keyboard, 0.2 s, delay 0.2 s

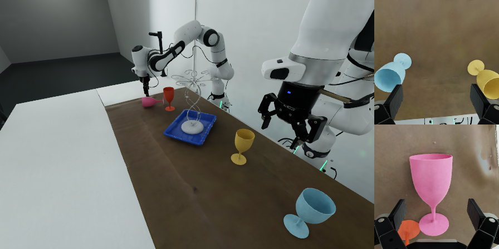R -308 495 1119, -2 97 25, -13 -25 96, 87. L 249 280 327, 0 100 3, -45 -3 89, 88. Camera 616, 0 58 81, 100 1 0

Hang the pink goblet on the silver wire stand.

R> a1 f6 w2
